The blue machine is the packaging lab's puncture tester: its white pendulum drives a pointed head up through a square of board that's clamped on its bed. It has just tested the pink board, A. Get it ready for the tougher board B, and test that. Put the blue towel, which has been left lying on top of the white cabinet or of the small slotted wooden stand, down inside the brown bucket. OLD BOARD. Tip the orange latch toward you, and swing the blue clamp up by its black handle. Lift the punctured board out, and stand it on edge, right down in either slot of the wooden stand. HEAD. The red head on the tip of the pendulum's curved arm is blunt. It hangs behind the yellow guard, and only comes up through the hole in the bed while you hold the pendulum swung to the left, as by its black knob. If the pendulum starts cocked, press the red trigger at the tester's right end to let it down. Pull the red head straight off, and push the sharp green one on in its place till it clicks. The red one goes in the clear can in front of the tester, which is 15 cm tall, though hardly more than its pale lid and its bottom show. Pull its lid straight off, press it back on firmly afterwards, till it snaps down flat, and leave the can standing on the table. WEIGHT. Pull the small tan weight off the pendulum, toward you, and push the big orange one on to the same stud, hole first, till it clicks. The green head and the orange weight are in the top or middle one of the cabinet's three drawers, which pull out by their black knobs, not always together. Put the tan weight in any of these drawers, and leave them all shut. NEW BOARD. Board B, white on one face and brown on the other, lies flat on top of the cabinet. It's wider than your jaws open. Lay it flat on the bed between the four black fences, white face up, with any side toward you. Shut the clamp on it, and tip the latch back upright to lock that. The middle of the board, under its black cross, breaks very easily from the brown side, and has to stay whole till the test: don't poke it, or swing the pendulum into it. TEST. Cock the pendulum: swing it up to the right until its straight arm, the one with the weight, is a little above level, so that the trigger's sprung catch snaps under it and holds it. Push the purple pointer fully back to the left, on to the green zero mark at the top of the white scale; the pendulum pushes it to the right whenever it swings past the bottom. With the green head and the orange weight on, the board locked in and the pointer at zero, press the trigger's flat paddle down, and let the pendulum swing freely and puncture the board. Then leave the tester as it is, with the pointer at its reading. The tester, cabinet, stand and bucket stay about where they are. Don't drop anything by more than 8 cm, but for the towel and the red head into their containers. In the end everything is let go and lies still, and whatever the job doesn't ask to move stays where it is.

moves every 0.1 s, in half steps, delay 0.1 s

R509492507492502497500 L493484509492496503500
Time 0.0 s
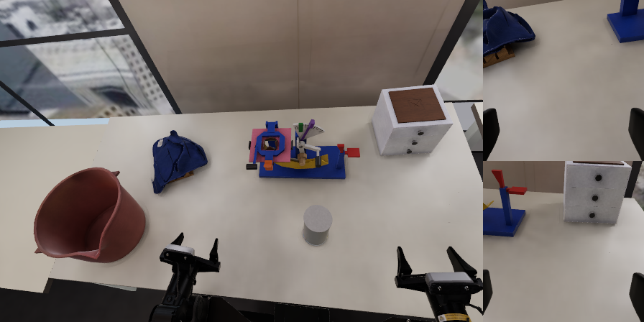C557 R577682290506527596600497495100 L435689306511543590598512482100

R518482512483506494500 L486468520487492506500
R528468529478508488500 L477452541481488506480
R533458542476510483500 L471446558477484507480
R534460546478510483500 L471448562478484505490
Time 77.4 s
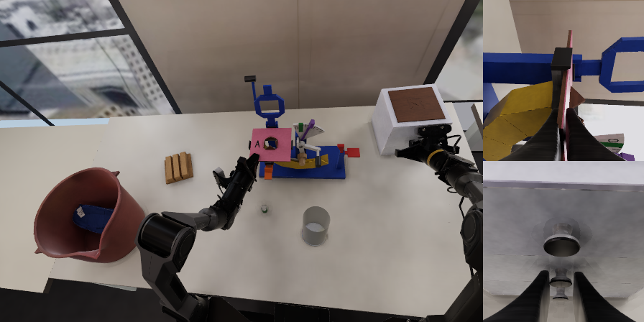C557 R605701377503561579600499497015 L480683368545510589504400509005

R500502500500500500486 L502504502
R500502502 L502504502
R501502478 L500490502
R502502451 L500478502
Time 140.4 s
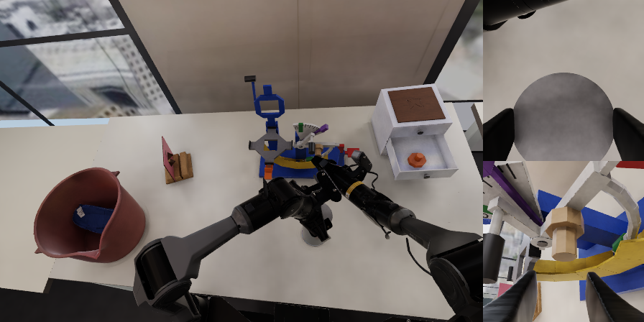C557 R525683358450528582544590496034 L520679314536592515540500408075

hold
L498512500
L498524498498500500490
L498530498
L498528500
L498526500498500500490
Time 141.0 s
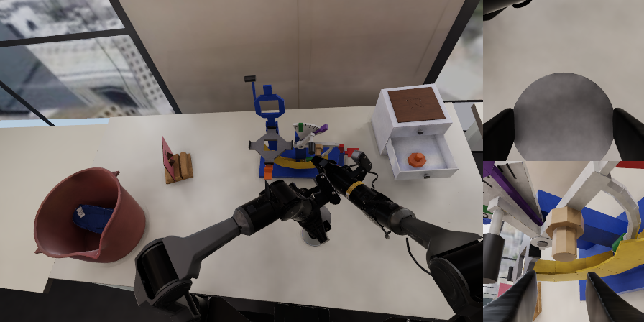C557 R525683358450528582544590496034 L519682314536592515540500408075

L498524500496500502490
L494524497495500505490
L487530493493500509490
L481538490491500511490
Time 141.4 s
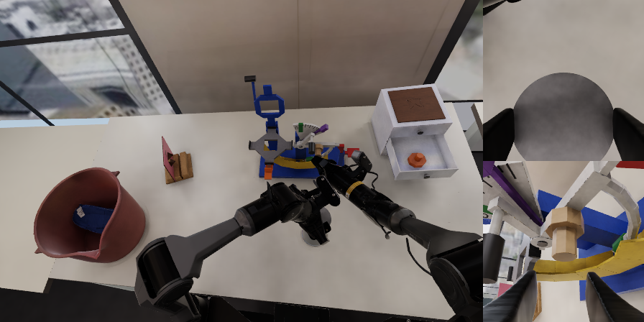C557 R525683358450528582544590496034 L519684314536592515539500408075

L478544488490500515490
L474550487488500518490
L470556483486500520490
L468562482485500522490
L465566480485500524490
L461570480483500524490
L459576479483500526490
L459574479483500526490
L459574477481500526490
L455580475481500528490
L455580475481500528490
L452584473480500531490
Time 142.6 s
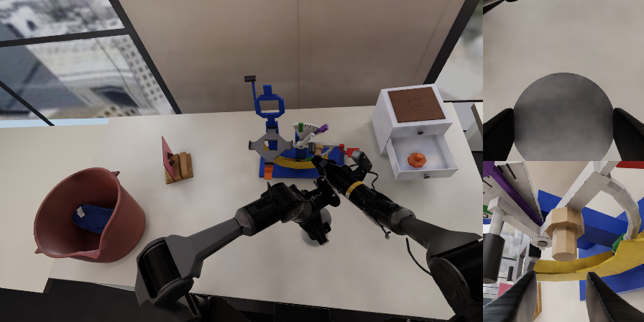C557 R525683358450528582544590496034 L519685314536592515539500408075

L450588472478500533490
L450582472480500531490
L450580472480498531490
L450578472480498531490
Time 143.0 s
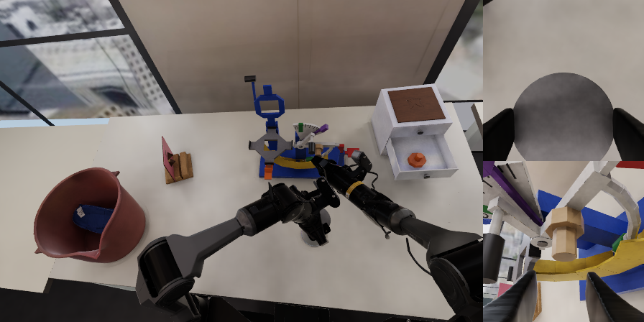C557 R525683358450528582544590496034 L519686314535593515538500408075

L451578474480498531490
L451580474480500531490
L451578474480500531490
L451578474480500531490
L452578471480498531490
L452576471480498531490
L451576474480498531490
L451576474480500531490
L451576474480500531490
L451576474482498530490
L452576471479498529490
L451576474480498531490
L451576474480500531490
L500500500500500500490
hold
L494516497
L491518495497500506490
R502500516 L492514497497498504490
R504500532 L492512497495498505490
R504500536 L494510497494498503490
R508504531 L494508499496496502490
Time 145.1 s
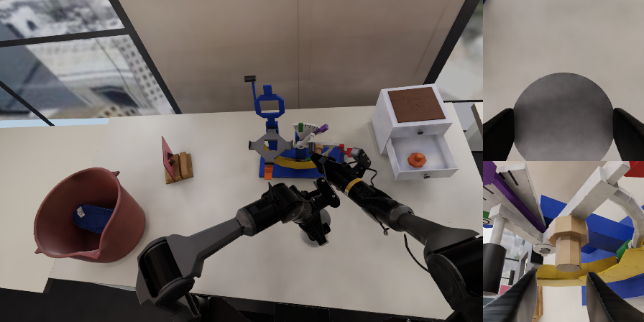C557 R525682361450527582544590498034 L519686314535593515538500408075

R507508523 L494508499496496502516
R508508517 L494508499496498502516
R508508513 L494506499496498502510
R507506509 L498494502
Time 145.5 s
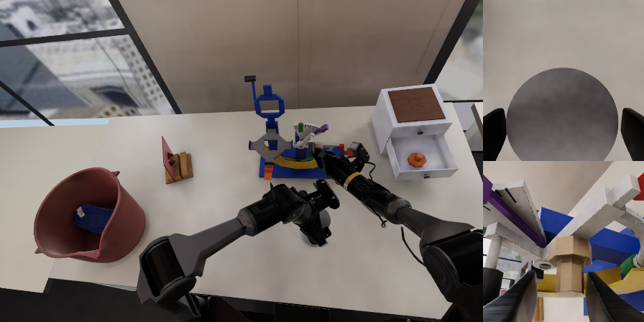C557 R525682365449526582544590498034 L518688313533593513539499408088

R507506505 L500490502
R506508503 L502488502
R506508501 L498474500
R506506501 L494460499
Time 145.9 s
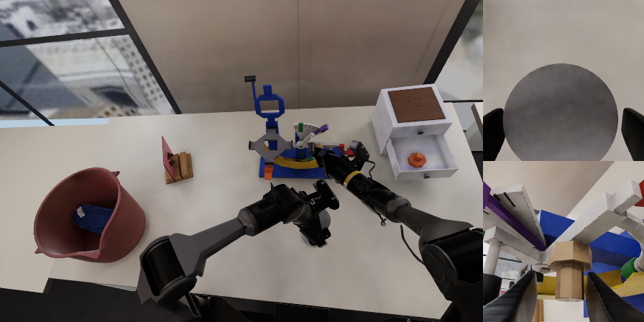C557 R525682366449527582544590498034 L518689313532594512539499408089

R506506501 L492450499
R504502502 L494446499
L496456500
R500500500500500500466 L498470502
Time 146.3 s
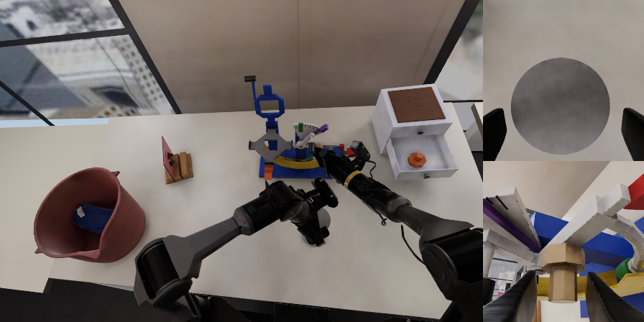C557 R526683366450528582544590496034 L516684312532594512538499408089

R500500500500498500466 L500480502
R498500500500498500482 L500484502
R498498500500500502482 L502484504
R498498500500500502482 L502484504
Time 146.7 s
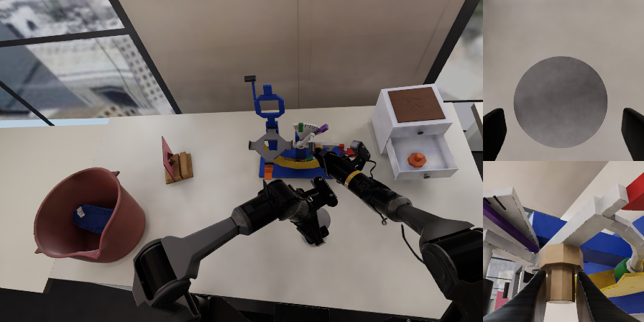C557 R526683366450529582544589496019 L516682312532594512538499408089

R494500497500498500490 L502484504
R489502493 L502486502
R489504491500496498490 L502490502
R489504491 L500496502
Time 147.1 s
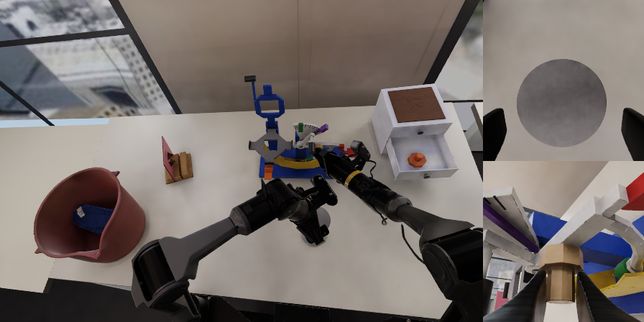C557 R526683366450529582544589496019 L516681312533594512539499408089

R489504491
R491504493
R490504487
R492504481
R491504475
R490502471
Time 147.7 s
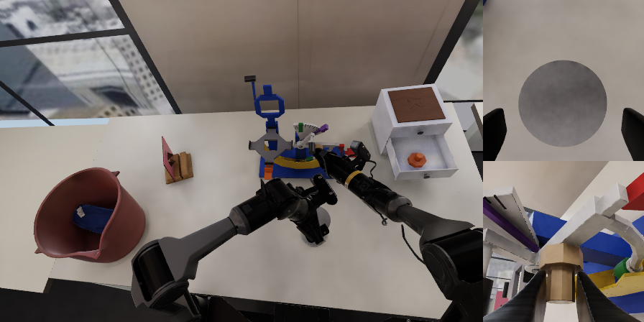C557 R526683365450529582545589496019 L516680312533593513539499408089

R491502475
R492502481
R492502487
R493502489
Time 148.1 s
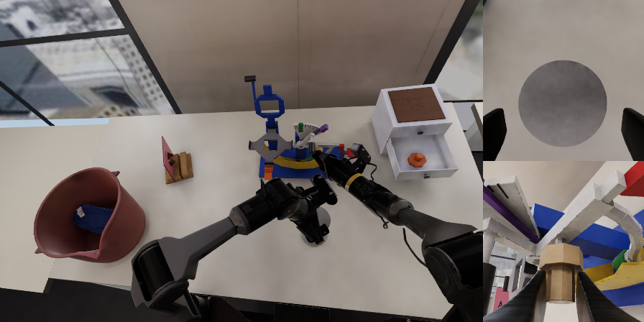C557 R526683363450529581545589496020 L516680312533593513539499408089

R493502489
R493502491
R495502493
R495502495
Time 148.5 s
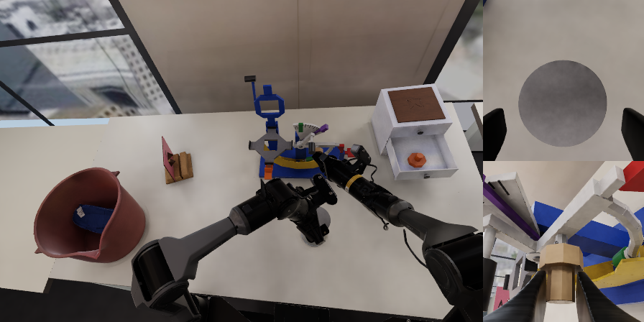C557 R526683362450529581545589496020 L516680312533593513539499408089

R496502497
R496502498
R496502498
R496502498
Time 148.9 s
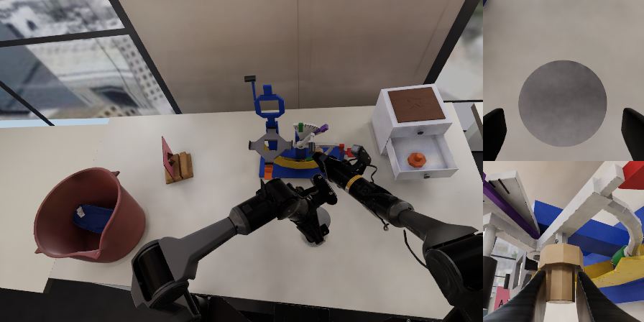C557 R526683362450529581545589496020 L516680312533593513539499408089

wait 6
R495500478500502502490 L488490520508502499500
R495500456 L475482541518502500500
R500500454497506506490 L463474561526504499500
R510494465493512509490 L456472572532506500500
R527474487496520515490 L453474574532508502500
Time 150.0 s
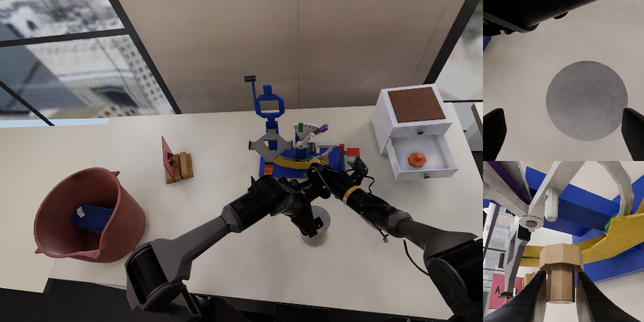C557 R522687354448532579545589494020 L513677319535591520539505408089

R540466499494524519490 L450472572535508504463
R545470503490528521490 L450472570535510506463
R545474505487528522490 L452472566535508506477
R547474506485528524490 L450472566535508508495
